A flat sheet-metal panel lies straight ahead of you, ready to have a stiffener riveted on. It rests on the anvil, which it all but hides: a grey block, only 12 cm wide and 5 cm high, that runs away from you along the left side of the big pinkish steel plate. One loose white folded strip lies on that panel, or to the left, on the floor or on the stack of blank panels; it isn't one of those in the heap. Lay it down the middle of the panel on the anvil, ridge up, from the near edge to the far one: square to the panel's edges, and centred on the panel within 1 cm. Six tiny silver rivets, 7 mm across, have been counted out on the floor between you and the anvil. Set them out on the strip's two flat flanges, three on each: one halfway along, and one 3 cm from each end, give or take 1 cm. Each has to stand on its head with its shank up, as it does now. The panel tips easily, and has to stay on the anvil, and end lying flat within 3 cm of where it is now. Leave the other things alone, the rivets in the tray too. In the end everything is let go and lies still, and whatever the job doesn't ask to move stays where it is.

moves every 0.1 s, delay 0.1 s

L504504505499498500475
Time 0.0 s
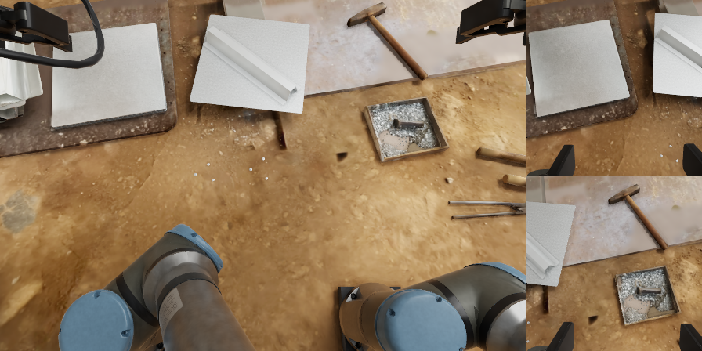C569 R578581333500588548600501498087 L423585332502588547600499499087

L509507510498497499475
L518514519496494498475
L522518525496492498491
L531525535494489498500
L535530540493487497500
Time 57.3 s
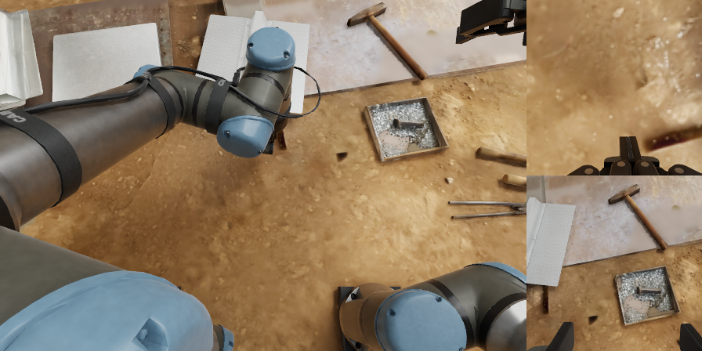C569 R578581333500588548600501498087 L506669339500600500513500599001

L499478570
L499489572
L499494574
L499500574
L499500574
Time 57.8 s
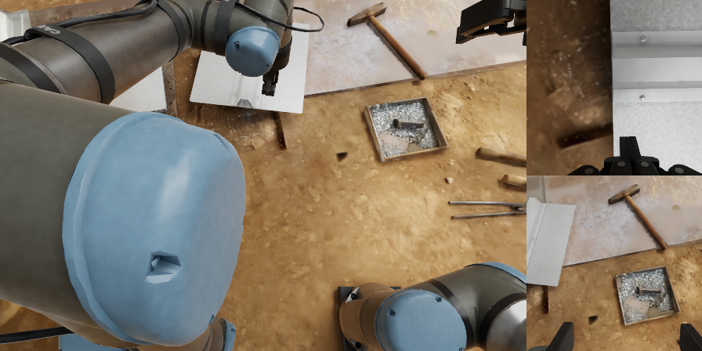C569 R578581333500588548600501498087 L506662372500600500513500599001

L499501574
L499500574
L499501574
L499501574
L498501570
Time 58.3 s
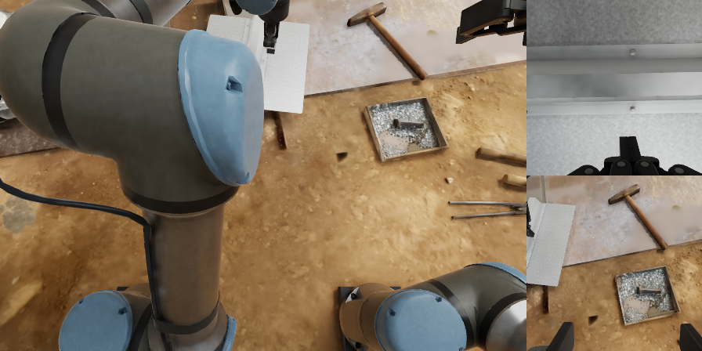C569 R578581333500588548600501498087 L507662405500600500513500599001

L498500565
L498501554
L499501546
L498501533
L498500525
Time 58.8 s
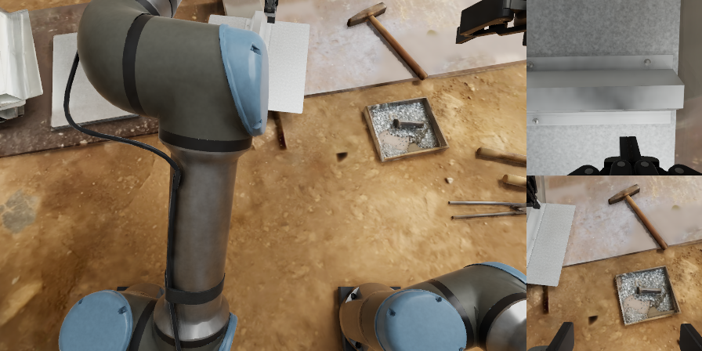C569 R578581333500588548600501498087 L508662431500600500513500599001

L498500512
L498500505
hold
hold
L498499501
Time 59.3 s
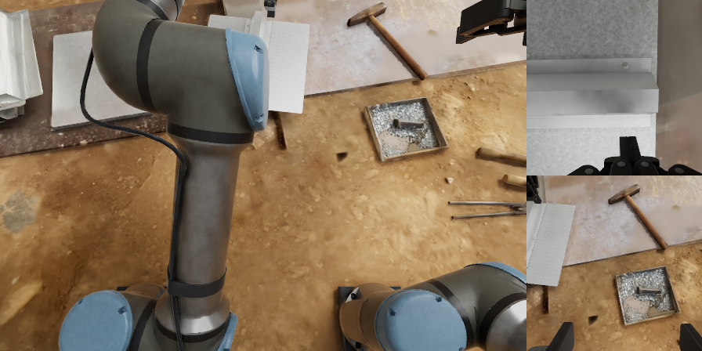C569 R578581333500588548600501498087 L507663435500600500513500599001

L498499501
L499499501
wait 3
L500506500
L500513499
L499521498
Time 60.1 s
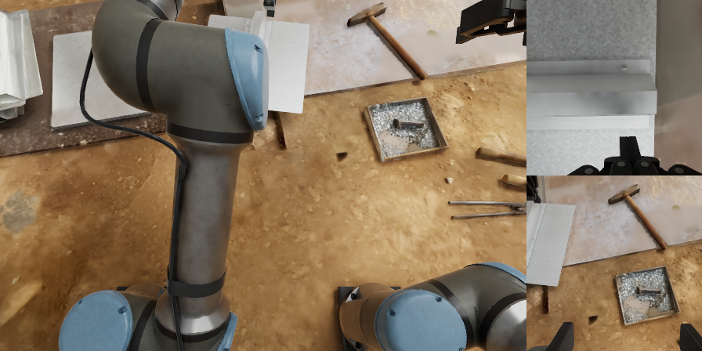C569 R578581333500588548600501498087 L507663435500600500513500599001

L499524497
L499522498
L500519499
L500514499
L500512499
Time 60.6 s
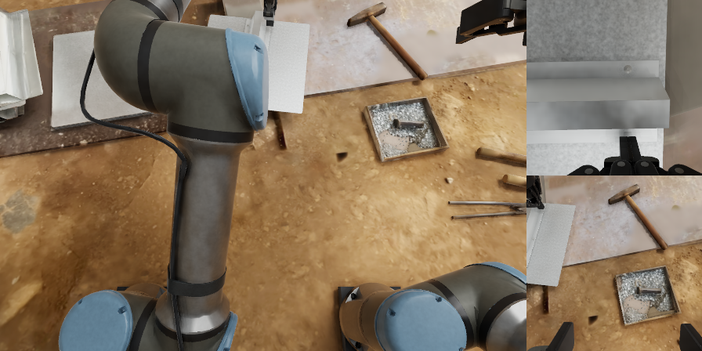C569 R578581333500588548600501498087 L507671435500600501513499599001

L500507499
L500505499
L500504499
L500504499
L500503499
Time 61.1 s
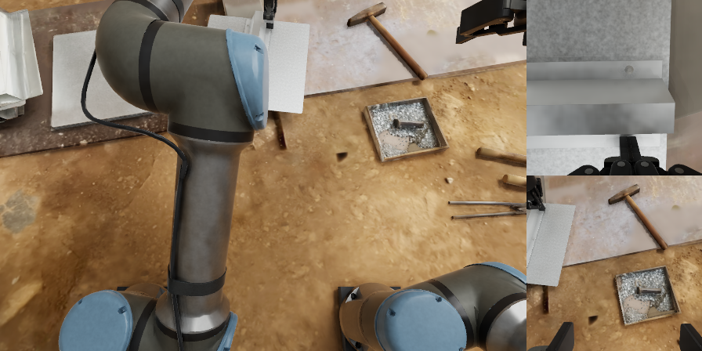C569 R578581333500588548600501498087 L507673435500600500513500599001

L500503499
L500502499
hold
hold
L500501500499500500540
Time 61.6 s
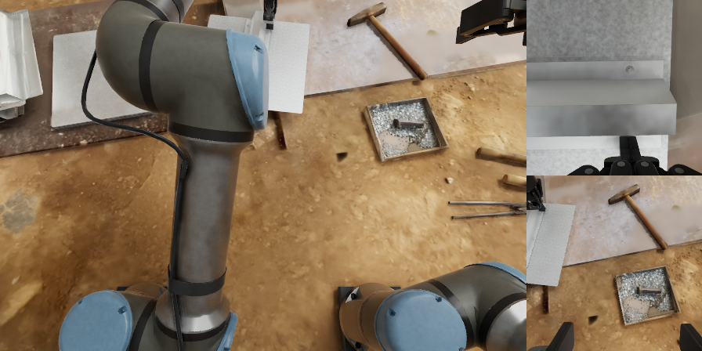C569 R578581333500588548600501498087 L507673435500600500513500599001

L500501500499499500540
L500495500500500500540
L500488500501500500540
L500475499500500500540
L500466497500500500540
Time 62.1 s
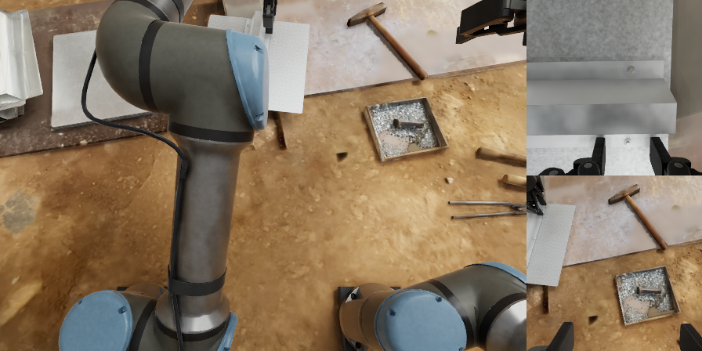C569 R578581333500588548600501498087 L507672434499600500513500599046

L501454489501500500536
L502450480501500500522
L503451463500500500510
L504455452
L504464447
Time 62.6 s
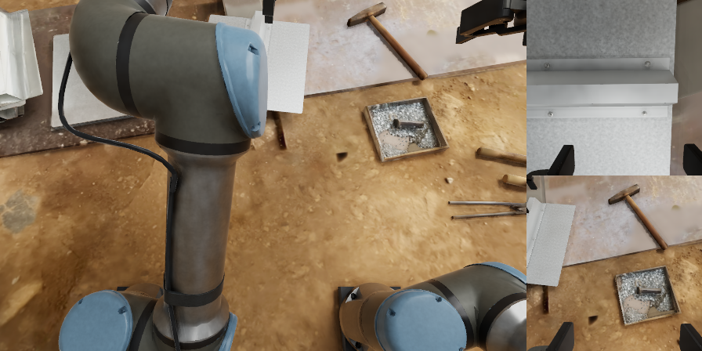C569 R578581333500588548600501498087 L507653425499600499513501599088

L505468451
L504476459
L504479464
L503485475
L503488481
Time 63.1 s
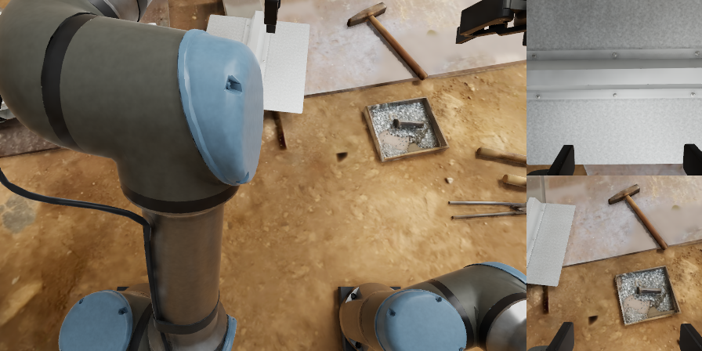C569 R578581333500588548600501498087 L508642406499600499513501599088

L502492491
L502495496
L501497500
L501498500
L501498500
L501498500
L501498500
L501498500
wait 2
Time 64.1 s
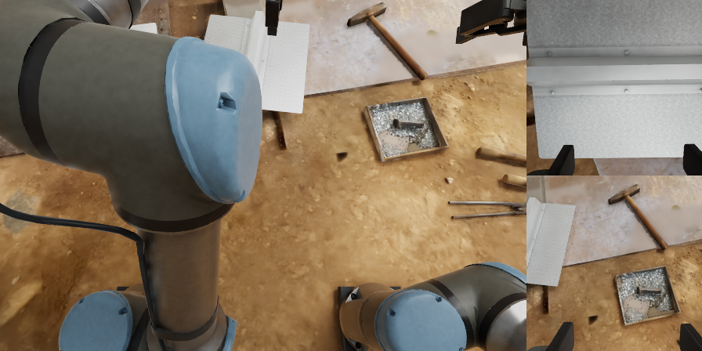C569 R578581333500588548600501498087 L508640402499600500513500599088

hold
hold
hold
hold
hold
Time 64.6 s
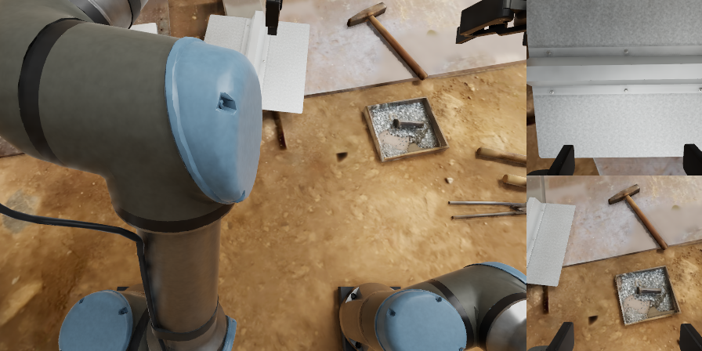C569 R578581333500588548600501498087 L508639402499600500513500599088

hold
hold
hold
hold
hold
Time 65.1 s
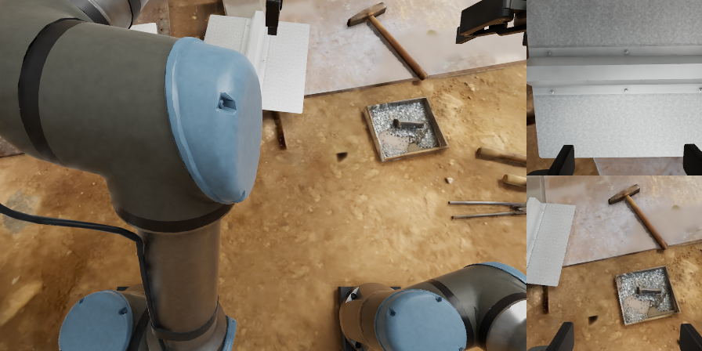C569 R578581333500588548600501498087 L508639402499600500513500599088

hold
hold
hold
hold
hold
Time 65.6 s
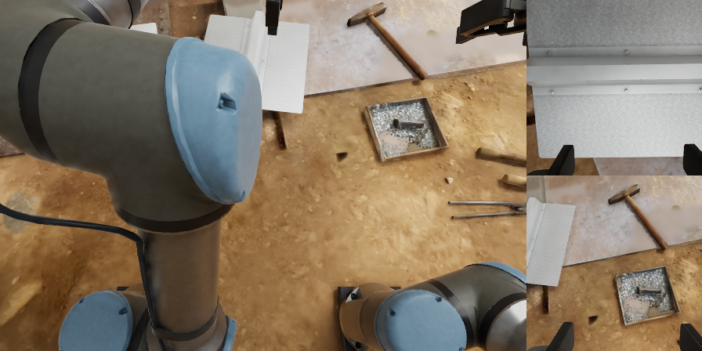C569 R578581333500588548600501498087 L508639402499600500513500599088

done
